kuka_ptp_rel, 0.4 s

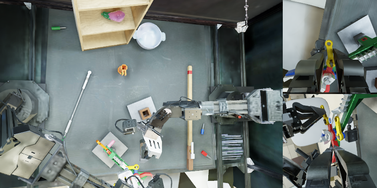R joints 1 19 4 69 61 -13, -198 21 180, -83 28 -49, 46 -15 -87, 0. L joints -35 27 -23 -4 88 -50, -286 97 150, -3 7 -100, 97 25 -1, 11. Camera -4 200 850, 6 -26 -96, -1 -97 26

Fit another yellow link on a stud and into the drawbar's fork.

L: PTP_REL {A1 -0.07, A2 1.07, A3 -1.78, A4 0.54, A5 2.95, A6 22.69}
L: GRIP(0.0)
